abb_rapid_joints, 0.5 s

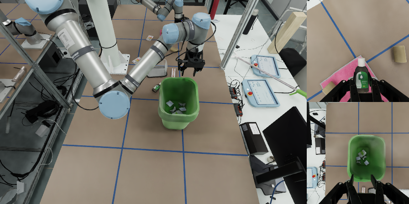R joints 77 -59 109 -127 132 108, 584 -480 374, 0 -1 -100, -100 1 0, 61. L joints -54 -113 -84 -112 -123 -19, 593 398 69, 9 -6 -99, -54 -84 0, 40. Camera 425 -1125 1021, -4 57 -82, 100 5 -1
T_ROB_R: MoveAbsJ [77.4,-59.3,108.7,-127.3,132.4,108.3], vmax, fine, tool0;
T_ROB_R: g_MoveTo 60.7;
T_ROB_L: MoveAbsJ [-53.8,-112.9,-83.9,-112.1,-123.4,-18.8], vmax, fine, tool0;
T_ROB_L: g_MoveTo 39.8;

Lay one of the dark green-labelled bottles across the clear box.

T_ROB_R: g_MoveTo 60.2;
T_ROB_L: MoveAbsJ [-48.4,-122.7,-82.8,-103.5,-127.4,-10.6], vmax, fine, tool0;
T_ROB_L: g_MoveTo 28.2;
